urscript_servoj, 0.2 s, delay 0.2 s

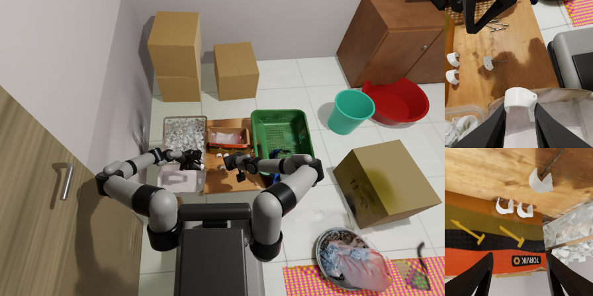R joints -62 39 -98 -93 -94 1 -22, 447 -65 111, 59 32 -74, -43 90 5, 51. L joints -54 50 -79 -85 26 -13 -47, 390 88 138, -10 -71 -70, -99 16 -2, 27. Camera -177 -12 1292, 50 -1 -86, -2 -100 0
servoj([-1.0763, 0.6828, -1.7161, -1.6274, -1.6322, 0.0239, -0.3852]) # right
rq_move(110) # right
servoj([-0.9351, 0.8725, -1.3845, -1.4895, 0.4537, -0.2306, -0.8258]) # left
rq_move(178) # left

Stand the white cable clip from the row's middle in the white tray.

servoj([-0.9642, 0.4265, -1.5252, -1.3453, -1.3481, -0.1723, -0.6553]) # right
rq_move(108) # right
servoj([-0.7470, 0.9217, -1.3762, -1.3704, 0.4452, -0.3725, -0.7025]) # left
rq_move(187) # left
